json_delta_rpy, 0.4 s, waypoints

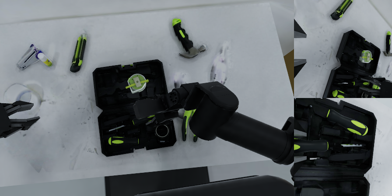R 277 22 34, -10 49 -87, 98 20 0, 35. L 303 362 154, 27 -59 -76, -91 -41 0, 37. Camera 157 40 835, 23 -2 -97, -10 -99 0

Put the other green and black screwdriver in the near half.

{"right": {"position": {"x": -2.0, "y": 0.2, "z": 12.0}, "rotation": {"roll": 0.0, "pitch": 0.1, "yaw": 0.0}, "grip": 0.40}, "left": {"position": {"x": -0.9, "y": -0.3, "z": -0.8}, "rotation": {"roll": 0.4, "pitch": 0.2, "yaw": -0.9}}}
